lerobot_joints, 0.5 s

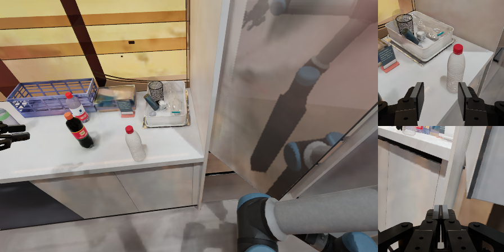R joints -288 -52 133 -90 -63 -186, 200 -439 261, 70 70 -14, 71 -68 18, 1. L joints -150 -105 115 -112 -148 76, 385 389 683, 53 -67 -52, -79 -62 0, 35. Camera -8 -58 1094, 66 -8 -75, -12 -99 0
{"right_j1.pos": -287.8, "right_j2.pos": -51.8, "right_j3.pos": 133.3, "right_j4.pos": -90.5, "right_j5.pos": -62.7, "right_j6.pos": -186.4, "right_grip.pos": 1, "left_j1.pos": -149.7, "left_j2.pos": -105.0, "left_j3.pos": 114.8, "left_j4.pos": -112.0, "left_j5.pos": -147.9, "left_j6.pos": 75.5, "left_grip.pos": 42}

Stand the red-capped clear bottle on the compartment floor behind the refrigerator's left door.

{"right_j1.pos": -287.1, "right_j2.pos": -92.2, "right_j3.pos": 146.9, "right_j4.pos": -100.9, "right_j5.pos": -81.1, "right_j6.pos": -204.4, "right_grip.pos": 0, "left_j1.pos": -149.7, "left_j2.pos": -105.0, "left_j3.pos": 114.8, "left_j4.pos": -112.0, "left_j5.pos": -147.9, "left_j6.pos": 75.5, "left_grip.pos": 42}
